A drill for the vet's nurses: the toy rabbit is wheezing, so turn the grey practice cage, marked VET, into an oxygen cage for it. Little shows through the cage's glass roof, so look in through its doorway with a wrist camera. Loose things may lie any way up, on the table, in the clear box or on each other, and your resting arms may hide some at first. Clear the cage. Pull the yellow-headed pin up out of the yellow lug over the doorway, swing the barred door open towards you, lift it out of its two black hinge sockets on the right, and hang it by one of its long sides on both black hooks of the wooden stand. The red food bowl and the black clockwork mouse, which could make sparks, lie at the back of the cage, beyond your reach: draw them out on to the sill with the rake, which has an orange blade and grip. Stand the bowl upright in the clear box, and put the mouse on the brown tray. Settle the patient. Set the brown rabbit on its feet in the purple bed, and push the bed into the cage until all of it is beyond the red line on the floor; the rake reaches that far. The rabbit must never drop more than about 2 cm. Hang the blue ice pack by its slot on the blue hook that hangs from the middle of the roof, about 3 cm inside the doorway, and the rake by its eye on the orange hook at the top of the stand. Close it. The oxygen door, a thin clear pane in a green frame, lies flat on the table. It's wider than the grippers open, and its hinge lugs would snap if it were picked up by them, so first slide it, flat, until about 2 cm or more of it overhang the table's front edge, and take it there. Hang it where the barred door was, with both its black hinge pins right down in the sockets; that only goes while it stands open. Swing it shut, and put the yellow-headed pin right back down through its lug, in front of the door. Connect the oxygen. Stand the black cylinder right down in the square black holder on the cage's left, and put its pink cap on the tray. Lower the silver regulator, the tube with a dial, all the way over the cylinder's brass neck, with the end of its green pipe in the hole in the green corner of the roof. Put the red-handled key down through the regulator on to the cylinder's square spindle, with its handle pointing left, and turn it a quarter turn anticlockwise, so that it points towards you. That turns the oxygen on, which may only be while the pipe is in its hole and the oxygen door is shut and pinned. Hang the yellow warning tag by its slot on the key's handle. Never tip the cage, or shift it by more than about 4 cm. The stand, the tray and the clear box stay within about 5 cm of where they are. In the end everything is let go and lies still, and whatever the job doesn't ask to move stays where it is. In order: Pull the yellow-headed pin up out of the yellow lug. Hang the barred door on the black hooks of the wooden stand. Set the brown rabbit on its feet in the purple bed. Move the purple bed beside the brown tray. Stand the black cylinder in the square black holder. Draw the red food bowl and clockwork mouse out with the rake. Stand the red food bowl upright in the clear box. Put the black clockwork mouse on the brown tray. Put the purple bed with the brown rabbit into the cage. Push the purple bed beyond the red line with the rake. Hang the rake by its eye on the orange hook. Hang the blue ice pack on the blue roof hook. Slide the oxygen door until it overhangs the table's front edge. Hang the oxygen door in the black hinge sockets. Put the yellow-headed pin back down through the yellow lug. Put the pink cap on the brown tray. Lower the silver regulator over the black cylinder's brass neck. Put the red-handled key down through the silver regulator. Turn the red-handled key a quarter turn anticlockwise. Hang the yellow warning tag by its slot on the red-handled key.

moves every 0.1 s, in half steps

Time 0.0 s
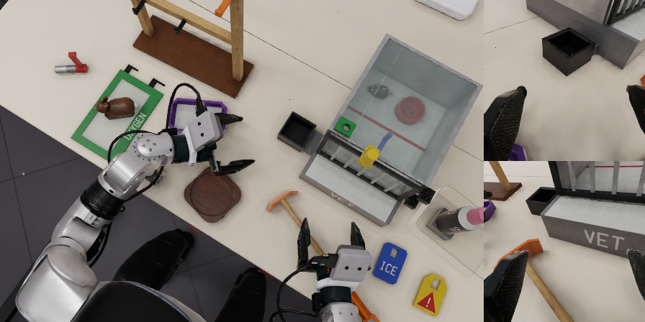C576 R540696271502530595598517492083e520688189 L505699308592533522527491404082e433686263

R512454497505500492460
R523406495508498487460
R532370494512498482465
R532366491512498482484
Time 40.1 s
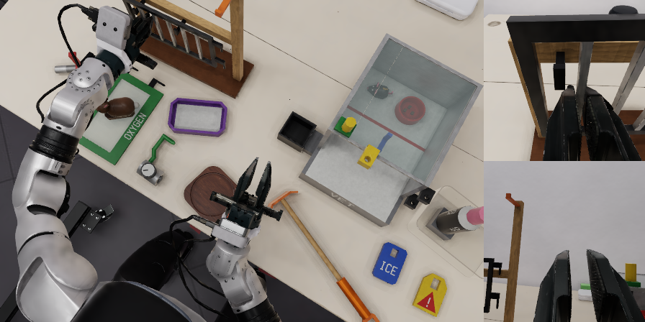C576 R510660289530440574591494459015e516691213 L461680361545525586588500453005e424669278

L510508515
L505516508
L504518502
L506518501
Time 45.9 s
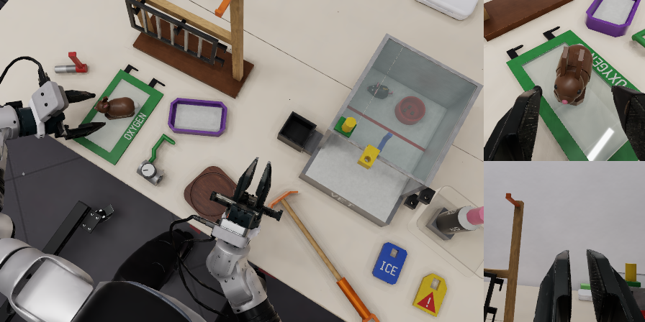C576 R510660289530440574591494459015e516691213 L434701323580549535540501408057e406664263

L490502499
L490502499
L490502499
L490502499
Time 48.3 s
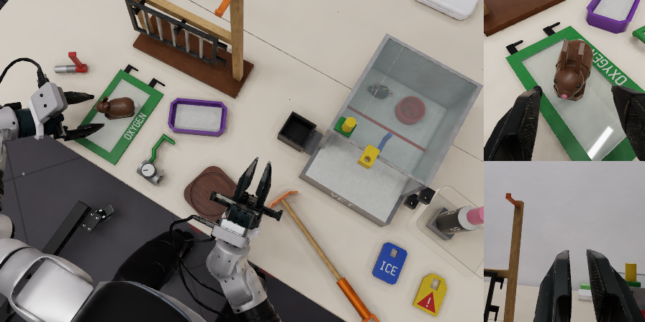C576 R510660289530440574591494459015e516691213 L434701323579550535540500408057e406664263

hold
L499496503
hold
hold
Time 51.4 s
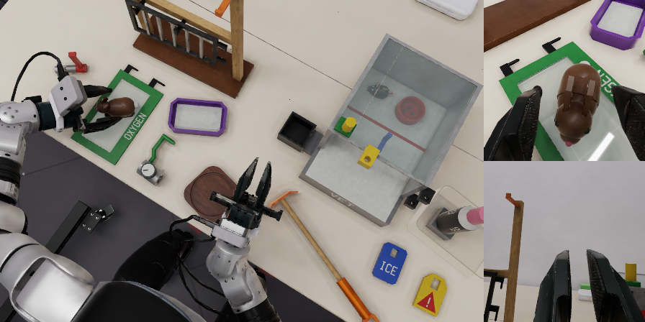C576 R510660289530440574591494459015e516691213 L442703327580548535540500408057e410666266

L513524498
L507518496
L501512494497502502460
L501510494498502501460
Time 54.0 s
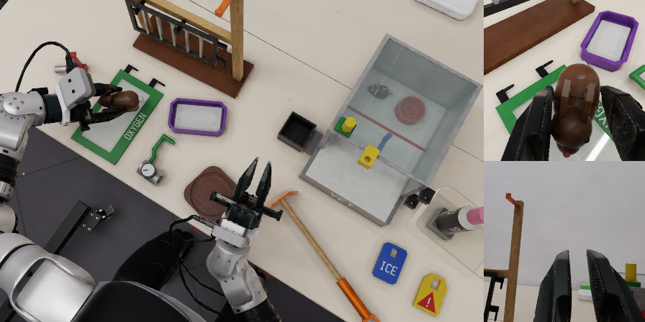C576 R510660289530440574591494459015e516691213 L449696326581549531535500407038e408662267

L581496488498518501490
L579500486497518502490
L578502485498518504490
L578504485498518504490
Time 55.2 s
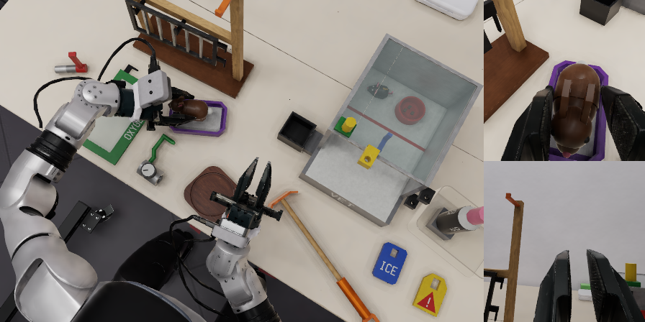C576 R510660289530441574591494459015e516691213 L480698323586549511514498401038e420667276

L504530499
L506518498
L505518497
L506516498
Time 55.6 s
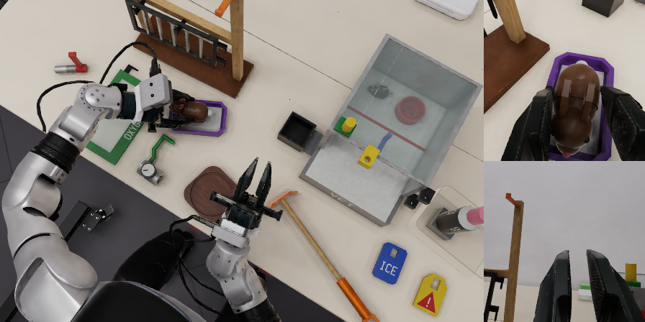C576 R510660289530441574591494459015e516691213 L479702323586549511514499401038e421669276

L506518498
L505520497
L508516497
L508510497
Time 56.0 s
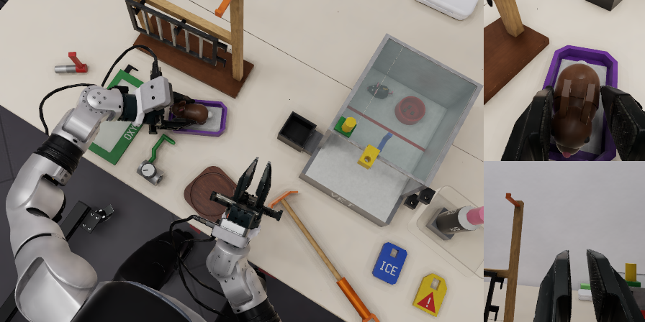C576 R510660289530441574591494459015e516691213 L479704323586549511514499401038e422670276

L508506497
L508504497501504502514
L507504496501504502513
L507504496501502502511
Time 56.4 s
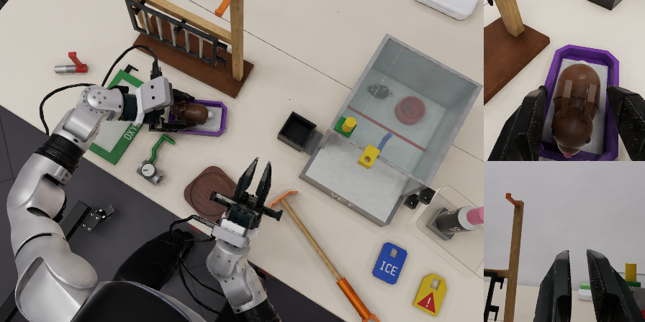C576 R510660289530441574591494459015e516691213 L479704323586549511514499401049e422670276

L508504495
L508504495
L507504496
L507504496
L507504496
L505504497
L505504497
L507504496
L505504497
L505504497
L505504497
L505504497
L505504497
L505504497
L505502497
L505502497
L505502497
L505502497
L505502497
L505502497
L505502497
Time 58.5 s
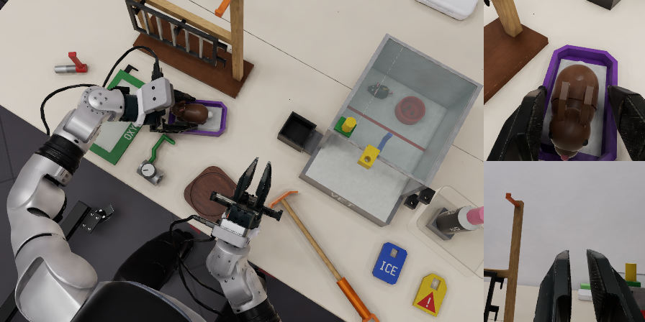C576 R510660289530441575591494459015e516691213 L480705323586550511513499401050e422670276

L505502497
L503502498
hold
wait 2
L482488498
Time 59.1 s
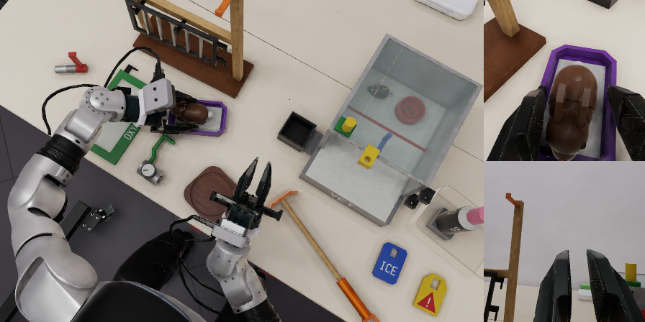C576 R510660289530441575591494459015e516691213 L480705322586550511513499401050e422670276

L462476496
L442462495499504503529
L435450495499504503529
L461468499500510514517
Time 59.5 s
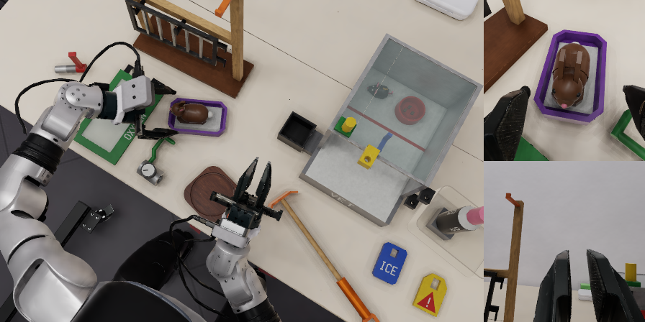C576 R510660289530441575591494459015e516691213 L470700322584554509510500401077e417666275

L493486504500516522500
L513506506499518527500
L501524504497514533500
L498526501495512529500
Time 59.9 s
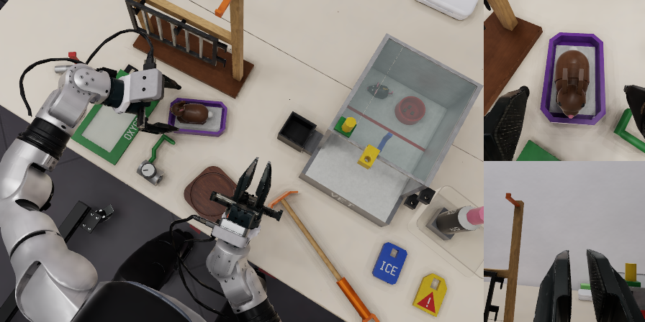C576 R510660289530441575591494459015e516691213 L473699323576565500498502400078e421662280

L498522501496510524500
L499518503497508521500
L499516503497508521500
L501514504497508521500
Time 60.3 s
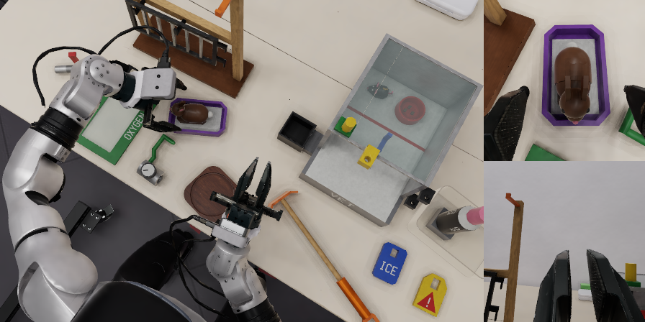C576 R510660289530441575591494459015e516691213 L474700323568573495491501400078e425660283

L497514502497504514500
L493510500498500508500
L493506500
L496504501
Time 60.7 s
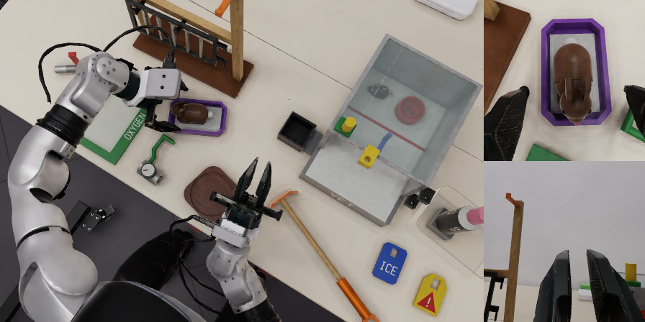C576 R510660289530441575591494459015e516691213 L474702323564576493489500401078e427660284

L494502502
L496502501
L497502502
L496502501
L496502501
L497500502
L497500502
L497500502
L497500502
L497500502
L497500502
L497500502
L497500502
L497500502
L497500502
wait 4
L512514500
L524530496
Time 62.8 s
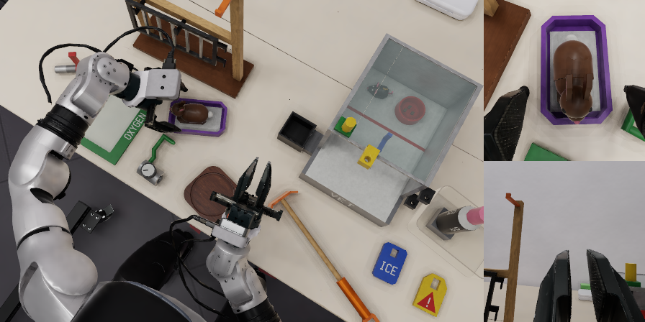C576 R510660289530441575591494459015e516691213 L474703323564577493490499400078e427661284

L534538494
L534536494
L524524496
L518520498
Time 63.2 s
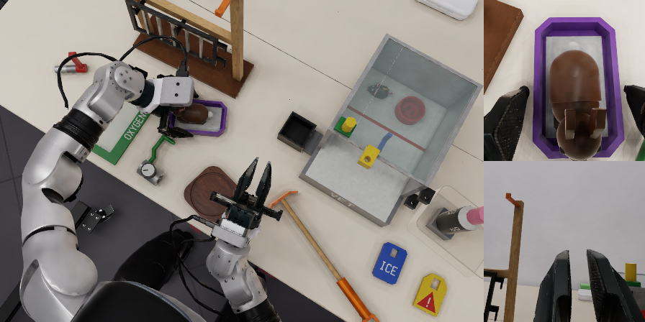C576 R510660289530441575591494459015e516691213 L479709322564577493491499400078e431663284

L518518498
L517514496
L511508498
L509502499
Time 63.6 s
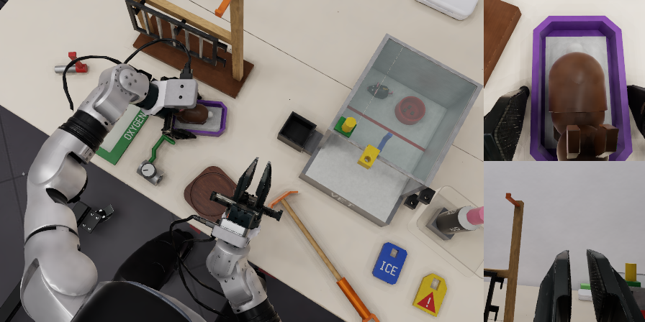C576 R510660289530441575591494459015e516691213 L480711322564577494491499400078e432664284

L508500497502502499460
L508500497502502499460
L508500497501502497460
L505500497501502497460
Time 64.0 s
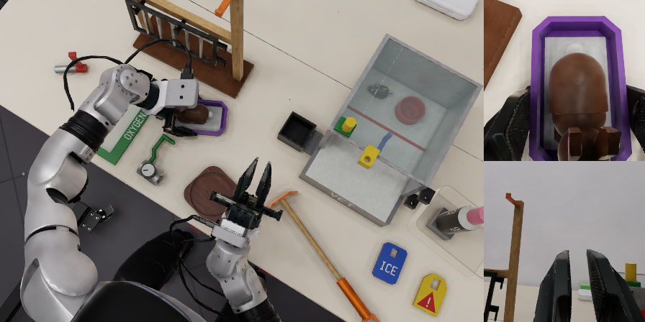C576 R510660289530441575591494459015e516691213 L480711322564577494491500400068e432664284

L505500497501502497460
L505482497
L505464497
L507468496
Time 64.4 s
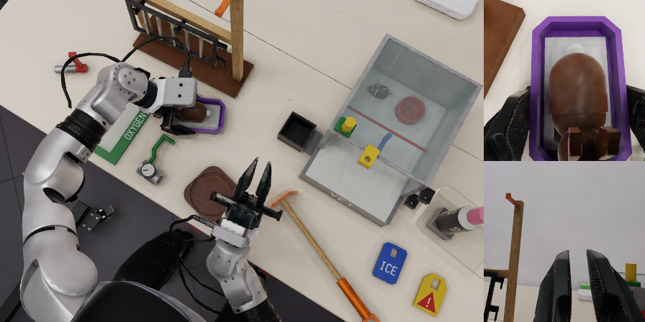C576 R510660289530441575591494459015e516691213 L479709323562578495491501400068e431664284

L511478495
L514486496
L511488498
L512488500
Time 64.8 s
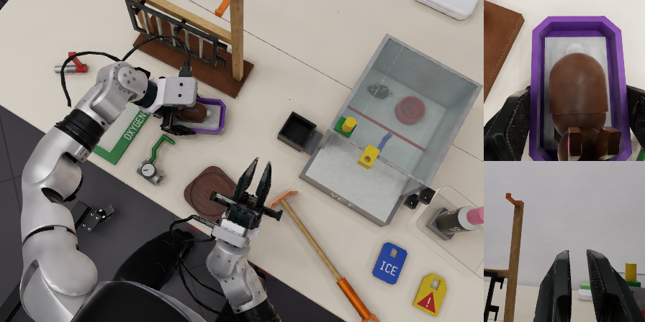C576 R510660289530441575591494459015e516691213 L480708322562578495491500400068e431663284

L510490501
L510490501
L509490499
L511490498
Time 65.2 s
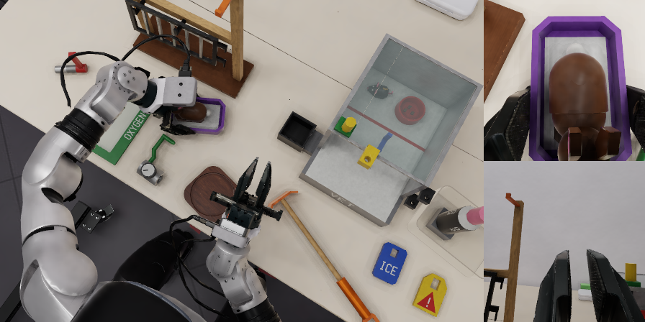C576 R510660289530441575591494459015e516691213 L480708322562578495491500400068e431663284

L512490500
L509490499
L509490499
L512490500
L509490499
L509490499
L511490498
L511492498
L511492498
L509492499
L511492498
L509492499
L509492499
L509492499
L509492499
L509492499
L509492499
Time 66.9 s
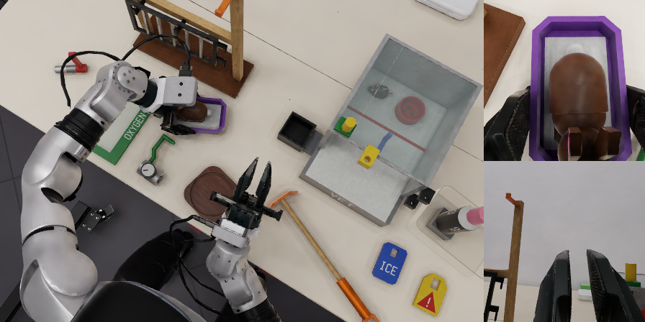C576 R510660289530441575591494459015e516691213 L480707322563577494491500400068e431663284

L507494500
L504496499
L504496499
L504498499
L504498499
L530498483500502500490
L555498467497504499490
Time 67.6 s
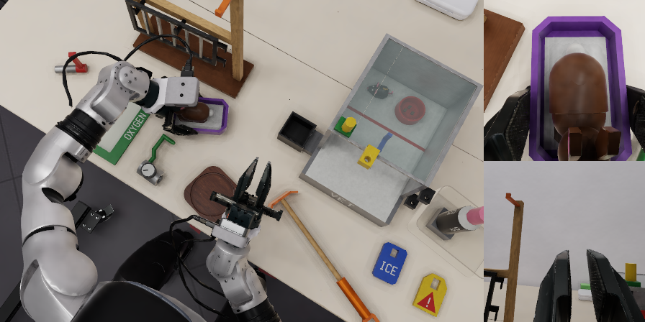C576 R510660289530441575591494459015e516691213 L483707321564577494490500400068e431663284

L550498467
L551502464497504502490
L554500465499504503490
L549500466
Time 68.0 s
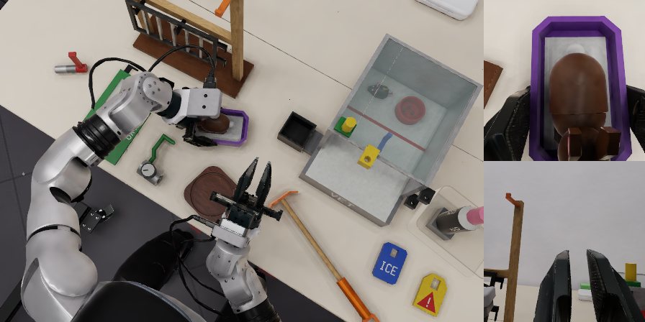C576 R510660289530441575591494459015e516691213 L492706315564577491488499401068e434665285

L541502471498504501490
L537502476
L540500474
L531500478498504501490
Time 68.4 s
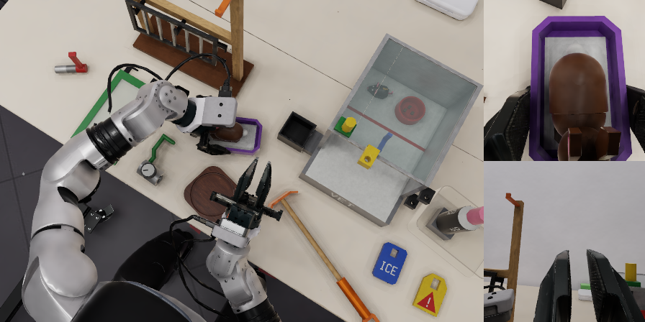C576 R510660289530441575591494459015e516691213 L498707311563577490487498401068e437666285

L524500482
L517508486
L511514491
L510516493
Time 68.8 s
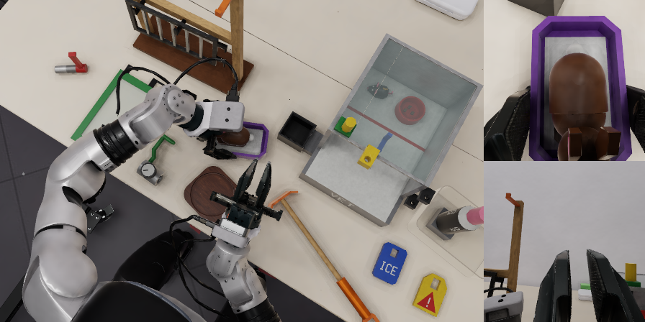C576 R510660289530441575591494459015e516691213 L500707310563577489486497401068e439666285

L506520494
L504522495
L502518496
L503512498
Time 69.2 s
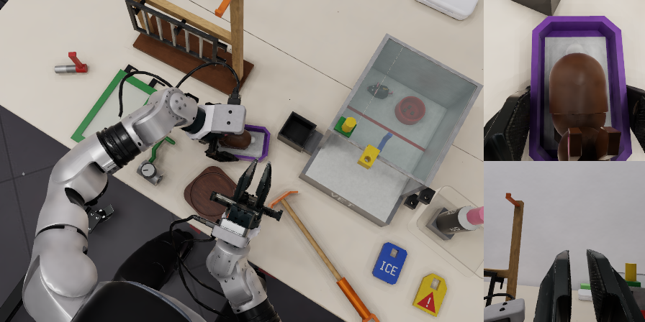C576 R510660289530441575591494459015e516691213 L501710309564576489487496401068e439667284

L502508499
L501506497501502502514
L501504497501502502509
L501504497501502502507
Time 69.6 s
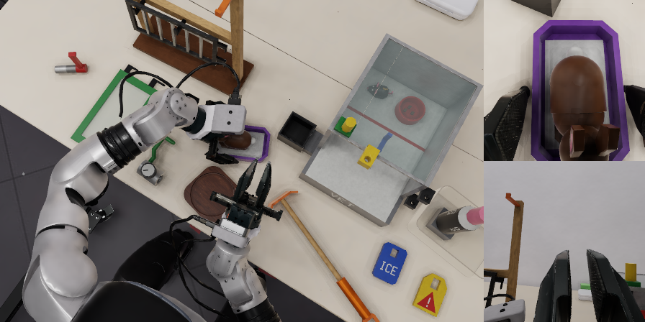C576 R510660289530441575591494459015e516691213 L501710309564576489486497401077e439668284

L499506498
L499504498
L499504498
L499506498
L499506498
L499504498
L499506498
L499506498
L499506498
L499506498
L499504498
L499504498
L499504498
L499504498
L499504498
L501504497
L501504497
L501504497
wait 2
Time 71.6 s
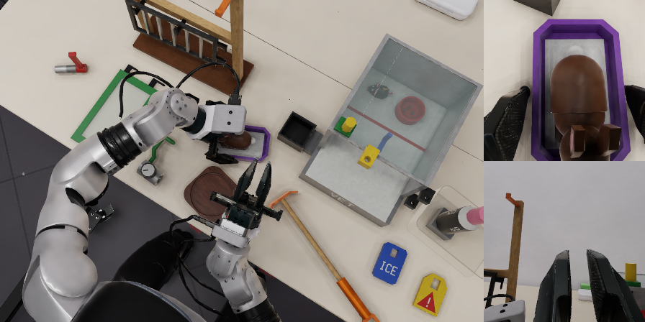C576 R510660289530441575591494459015e516691213 L501710309564576489486497401077e439668284

hold
hold
hold
hold
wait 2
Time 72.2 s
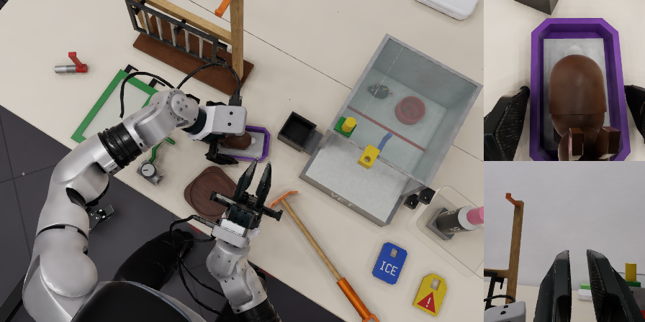C576 R510660289530441575591494459015e516691212 L501710309563577489486497401077e439668284

R529510493492500503540 L493490500
R556518483484502508540 L485482503
R577522479480502513528 L479474504
R578520477481502515509 L476466506
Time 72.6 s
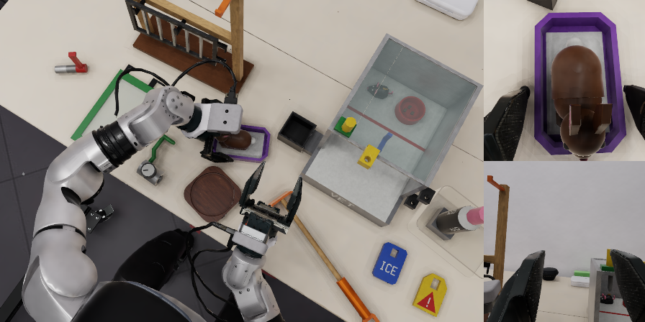C576 R519664286533449580591493458055e520691206 L498708310562578490485498401077e437666285

R581520478480502513500 L472460504
R581520478480504513500 L469456504
R581520478481504515500 L479470501
R583520477481504515500 L493482500
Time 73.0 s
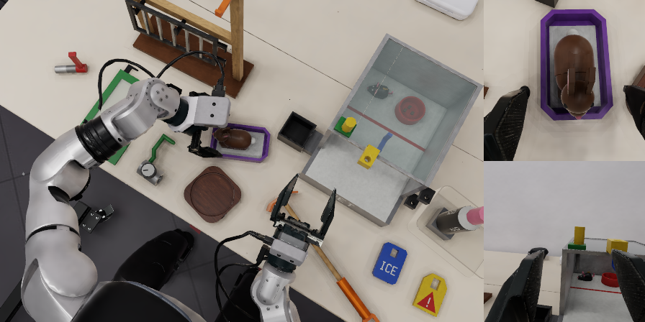C576 R532668282537462585590495458056e526688198 L494703311562578489485498401077e433664285

R583520477481502515500 L502492499
R585520476480502513500 L500494500
R585520476480504513500 L499496503
R585520476482504512500e520474465 L501494502
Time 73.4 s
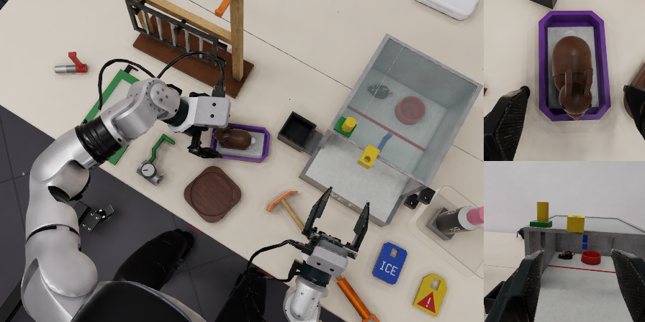C576 R545673278540477589591496458056e532683190 L494703310562578489485498401077e433664285

R585520476482504512500e518472469 L499494503
R588518474482506512500 L499494503
R590520473479506511500 L499494503
R590520473480506513500 L499494503
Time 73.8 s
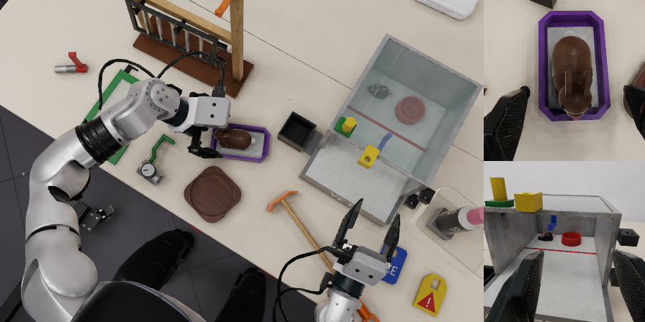C576 R558678274542491590591497458056e535678186 L494703310562578489485498401077e433663285

R591520471479506511500 L499494503
R592520473480506510500 L499496503
R594518472480506510500
R593518470482508512500
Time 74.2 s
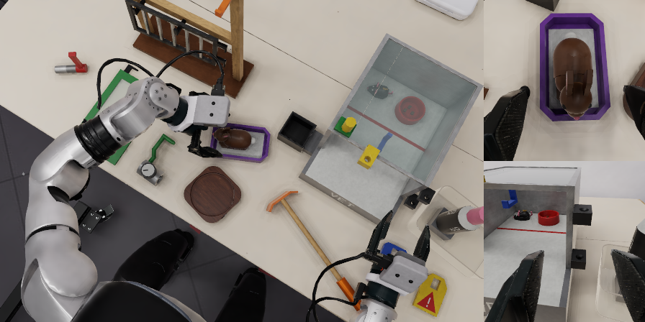C576 R572683270543507590590498457056e539672184 L494702310563577489486497401077e433663285

R590512473482508509500
R568504480490506507500
R559500481491506504500
R553498482492506503500
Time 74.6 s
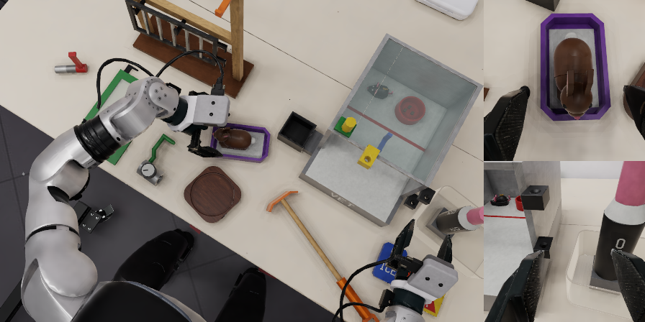C576 R581687267543517588590500456056e542669184 L494702311563577489486497401077e433663285

R554496484492506503500
R548494485494504502500
R543492486496504501500
R537490488497506499500
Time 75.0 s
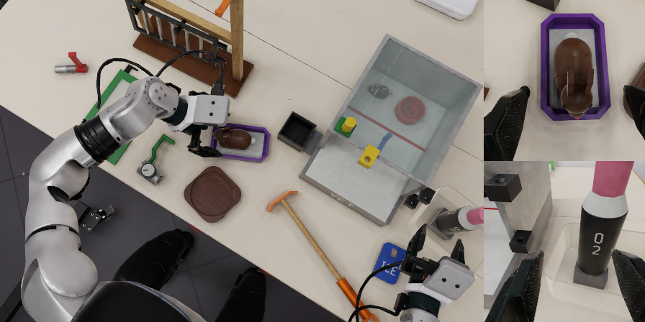C576 R586689265543523587590500456056e543667185 L494702311563577489486497401077e433663285

R536488489497506499500
R534486490
R534486490497504499500
R532486491
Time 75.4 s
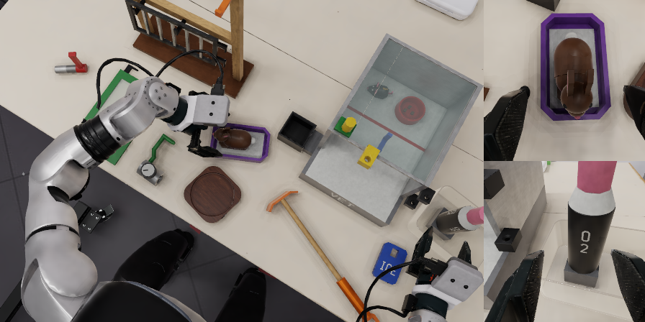C576 R588690264543526586589500455056e544667186 L494702311563577489486497401077e433663285

R528486491
R522484493
R517484494
R516482495
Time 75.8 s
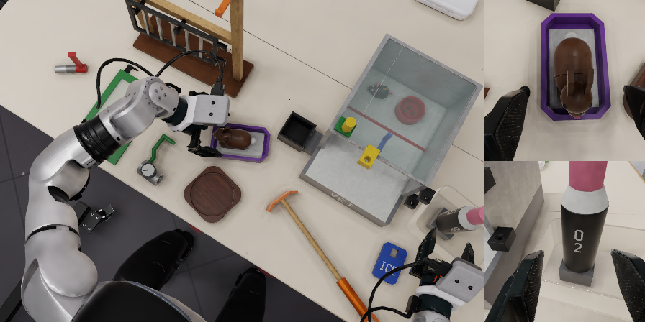C576 R590690264543527586589500455056e545666186 L494702311563577489486497401077e433663285

R516482495
R516482495
R516482495
R516482495
R514484496
R511490498
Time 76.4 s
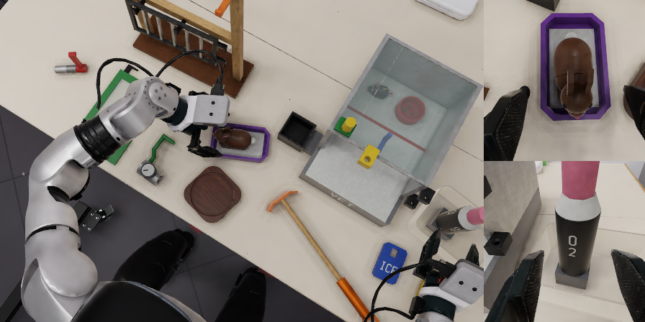C576 R591689263544526586589500454056e545666186 L494702311563577489486497401077e433663285

R506494498
R503496501
R501496502
R501496502
R501496502
R501496502
hold
R500496500
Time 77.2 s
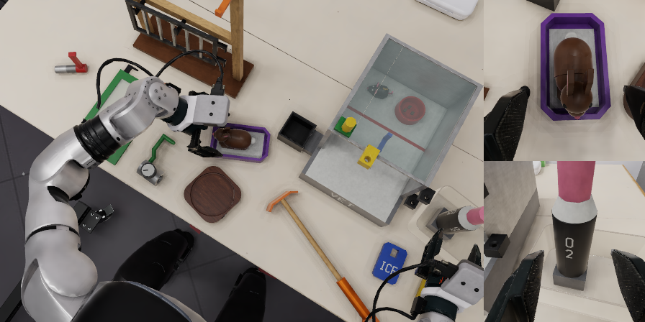C576 R592688263545526586589499454056e545666186 L494702311563577489486497401077e433663285

hold
hold
hold
hold
R501502509
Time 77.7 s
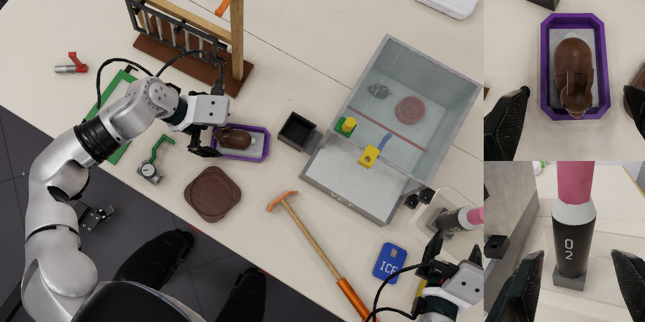C576 R592688263545525586589499454056e545666187 L494702311563577489486497401077e433663285

R506506517498498501500
R510510522
R509520521495496503500
R508518519
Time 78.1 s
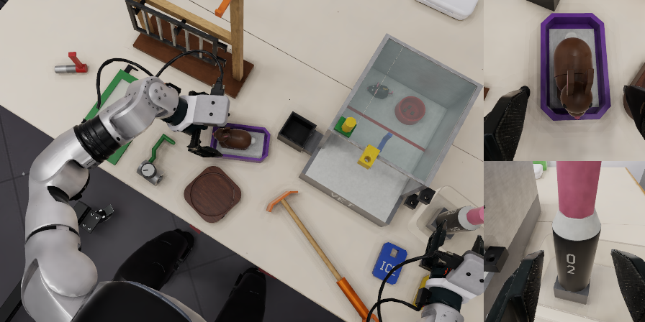C576 R594688267544525587589501455056e546667190 L494702311563577489486497401077e433663285

R508516519
R506516517
R505516518497496499500
R506516520
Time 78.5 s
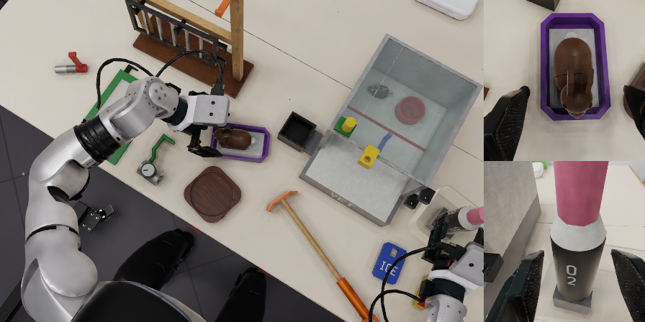C576 R595689270542526587590501456056e547668194 L494702311563577489486497401077e433663285

R508516523
R505510516
R501510509
R498506504497500499460
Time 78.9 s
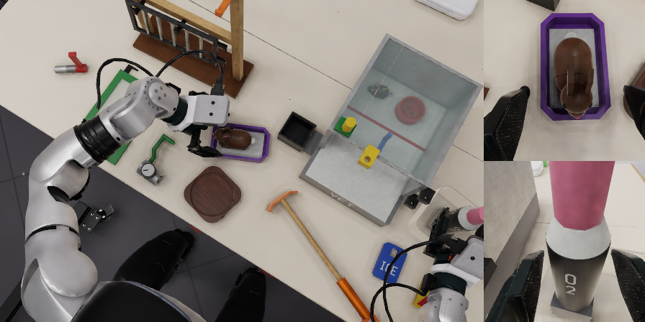C576 R596691272542526587590501456050e547668197 L494702311563577489486497401077e433663285

R498502504499500498460
R496502505499498498460
R496500505499498498460
R496502505499498498460
